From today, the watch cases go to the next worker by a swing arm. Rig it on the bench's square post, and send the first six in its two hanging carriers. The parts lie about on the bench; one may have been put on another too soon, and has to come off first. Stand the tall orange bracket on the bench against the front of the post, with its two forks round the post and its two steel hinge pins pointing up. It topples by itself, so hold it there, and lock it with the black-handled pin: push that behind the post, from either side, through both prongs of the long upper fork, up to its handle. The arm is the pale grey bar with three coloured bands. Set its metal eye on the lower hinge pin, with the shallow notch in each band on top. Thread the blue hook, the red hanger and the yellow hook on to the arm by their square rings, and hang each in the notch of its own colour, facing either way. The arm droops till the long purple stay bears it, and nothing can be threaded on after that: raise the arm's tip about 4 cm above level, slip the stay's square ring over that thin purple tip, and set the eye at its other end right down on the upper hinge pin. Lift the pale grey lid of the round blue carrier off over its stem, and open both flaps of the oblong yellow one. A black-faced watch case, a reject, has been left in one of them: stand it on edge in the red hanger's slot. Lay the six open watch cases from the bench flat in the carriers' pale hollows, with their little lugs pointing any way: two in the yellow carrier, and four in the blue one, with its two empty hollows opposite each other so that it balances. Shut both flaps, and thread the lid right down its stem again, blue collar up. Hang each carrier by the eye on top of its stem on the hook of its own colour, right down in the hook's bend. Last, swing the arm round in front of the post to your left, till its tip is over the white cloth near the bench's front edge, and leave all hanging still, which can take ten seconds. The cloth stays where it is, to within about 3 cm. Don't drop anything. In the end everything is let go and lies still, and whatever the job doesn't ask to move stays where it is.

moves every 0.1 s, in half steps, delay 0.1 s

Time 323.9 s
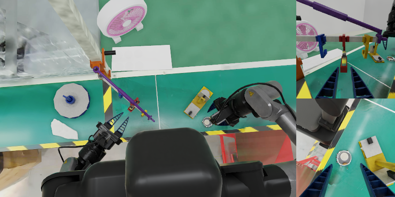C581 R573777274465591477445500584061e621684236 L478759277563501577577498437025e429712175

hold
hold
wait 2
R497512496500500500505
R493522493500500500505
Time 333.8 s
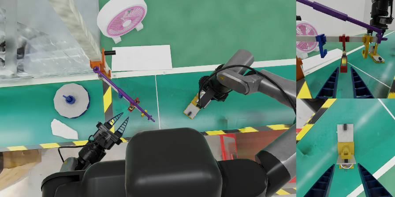C581 R562768299489598487422499563051e610666267 L478759277563501577577499437025e429712175

hold
R496512498500500500480
R495522493500500500480
R491528489498500500489
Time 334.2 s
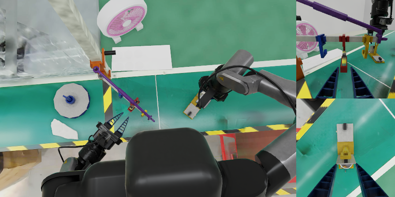C581 R562769299489599488422499563037e610667267 L478759277563501577577499437025e429712175

R493530489
R491530491
R493528489
R502518502
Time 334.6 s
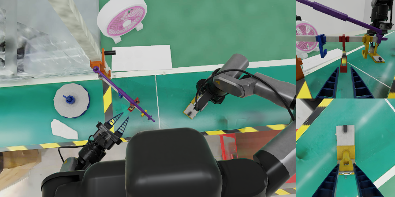C581 R560775297489599487422499563031e609670268 L478759277563501577577499437025e429712175

R512510516
R517506522
R517504524
R517504524
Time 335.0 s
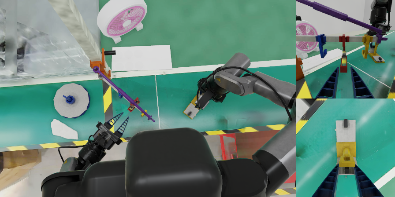C581 R563777300489598487422500562031e608671268 L478759277563501577577499437025e429712175

R515504524
R508504515
R505512511
R505520511
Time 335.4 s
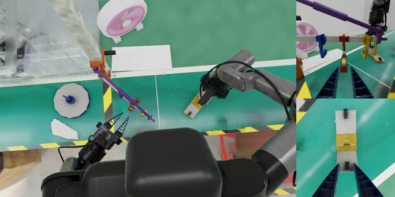C581 R566778304489599487422500562031e607673269 L478759277563501577577499437025e429712175

R507526511
R507528509
R505528509
R505526507
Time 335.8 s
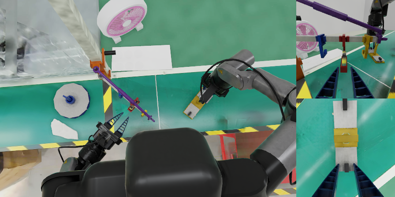C581 R568783306489599487422499562031e606675270 L478759277563501577577499437025e429712175

R503516504
R500508500
hold
hold
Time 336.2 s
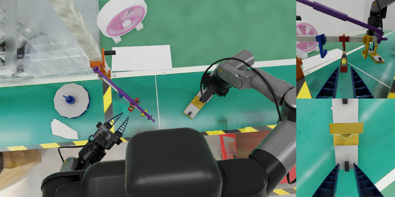C581 R569785307489599487422500563031e605676270 L478759277563501577577499437025e429712175

hold
R498458500
R498414500
R501434508
R499478506
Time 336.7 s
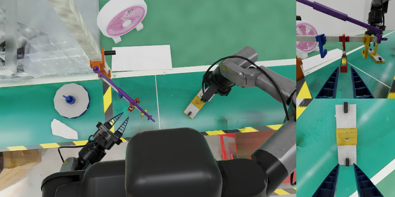C581 R569776306489598486422500563030e607672269 L478759277563501577577499437025e429712175

hold
hold
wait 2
R502504488496502501500e502504496
R499512458483508510500e508518485
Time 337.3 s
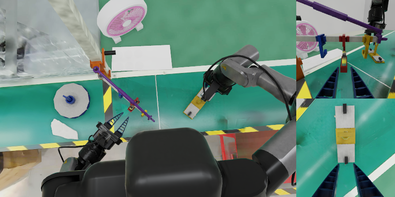C581 R568775306488598486422500563030e608672268 L478759277563501577577499437025e429712175

R498518419469516524500e518534468
R493518396461522535500e524546451
R494506392460528543500e528548439
R492492406464532548500e526544435
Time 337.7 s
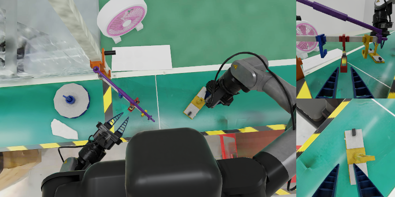C581 R566776289466588467429499571030e611677262 L478759277563501577577499437025e429712175

R497482427474532545500e524536437
R500480454483530536500e519526444
R505486474491520523500e511514463
R505496491497508508500e504506484
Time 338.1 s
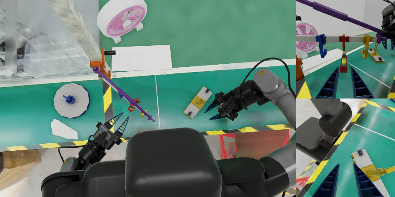C581 R565772277436568464446493584030e616684251 L478759277563501577577499437025e429712175

hold
hold
hold
hold
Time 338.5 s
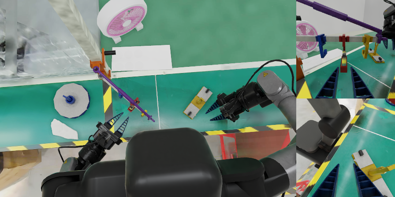C581 R565772276434567465448493585030e616685249 L478759277563501577577499437025e429712175

R488502498499504506500e499508496
R463502493496512518500e494524485
R435502488494526531500e490546466
R419498488490540543500e485560446
R422496494488554549500e479570429
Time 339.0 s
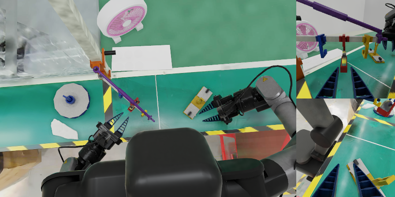C581 R555771275420553473461487591030e614691244 L478759277563501577577499437025e429712175

R441496507489566551500e473570412
R474500515490576547500e468564399
R512508516487580539500e465552393
R545518510486578530500e463538394
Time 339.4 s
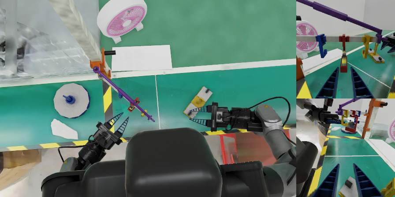C581 R545769278403519515513488598030e609704227 L478759277563501577577499437025e429712175

R564524502489572521500e465526407
R565524494491558511500e471514424
R548520490493536505500e482506453
R523510495498514502500e492502483
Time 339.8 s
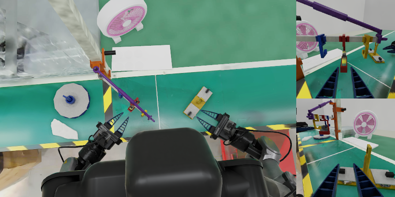C581 R556773279417509556556499583030e603709210 L478759277563501577577499437025e429712175

R504504499
hold
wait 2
R511502526500504500500e497506512
R527504570500510500500e491516537
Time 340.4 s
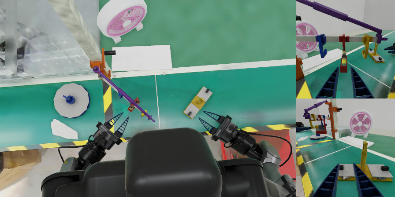C581 R558774279420509559559500581030e602709209 L478759277563501577577499437025e429712175

R530500582500510500500e490518545
R514496548e494510528
R504500515
hold
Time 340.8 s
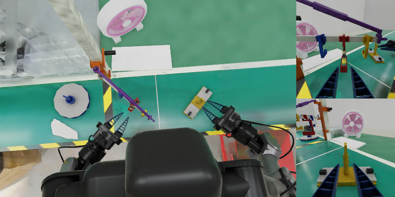C581 R562774290423509563563500578030e601712215 L478759277563501577577499437025e429712175

hold
hold
hold
R489500507500500500510
